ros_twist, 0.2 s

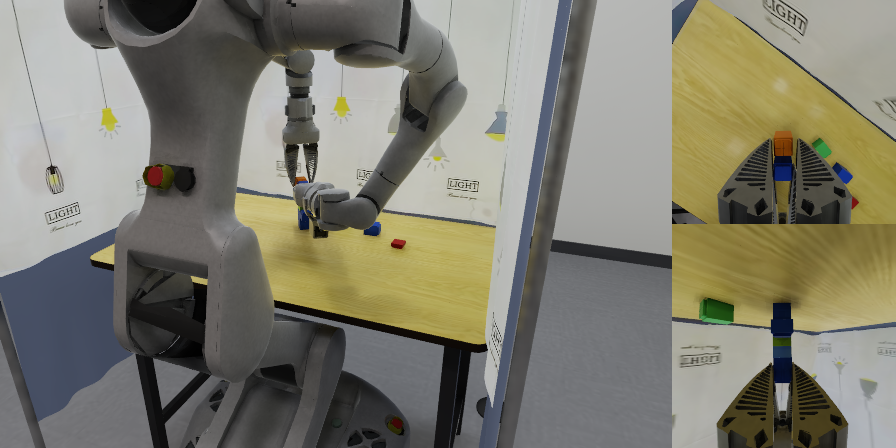R 534 111 121, 79 59 -16, -59 81 2, 32. L 581 143 131, 0 0 -100, 60 -80 0, 44. Camera -604 -440 529, 86 35 -38, 37 -93 0

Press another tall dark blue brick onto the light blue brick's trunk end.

right_twist: {linear: {x: 0.000, y: 0.000, z: 0.000}, angular: {x: 0.00, y: 0.00, z: 0.00}}
right_gripper: {position: 0.000}
left_twist: {linear: {x: -0.002, y: 0.005, z: -0.002}, angular: {x: 0.00, y: 0.00, z: -0.01}}
left_gripper: {position: 0.034}
